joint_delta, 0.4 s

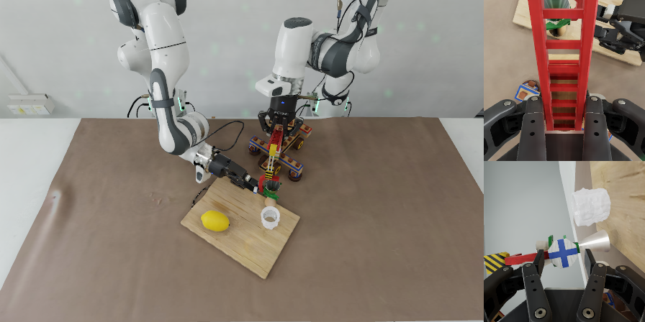R joints 32 21 -6 -130 146 117 -62, 566 2 103, 55 83 -6, -19 5 -98, 55. L joints -55 -9 13 -126 14 135 -33, 472 70 220, 32 -7 -95, -25 -97 -1, 32. Camera 1043 -50 897, -59 1 -81, 1 100 1

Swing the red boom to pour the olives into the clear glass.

R495503503504499501500445 L500501500500500499501468
